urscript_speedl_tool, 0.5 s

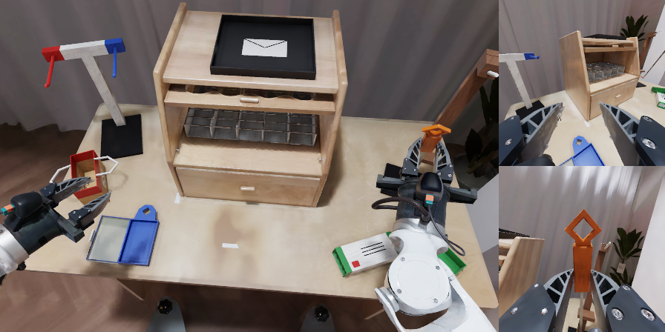R 326 452 360, 29 -15 94, 92 -24 -32, 24. L -319 568 325, 56 26 79, 82 0 -58, 60. Camera 821, 0 83 56, 100 0 0

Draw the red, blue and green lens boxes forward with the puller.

speedl(in_tool([0.014, -0.063, -0.123, 0.12, 0.45, -0.28]), a=5) # right
rq_move(255) # right
speedl(in_tool([0.000, 0.000, 0.000, 0.00, 0.00, 0.00]), a=5) # left
rq_move(82) # left
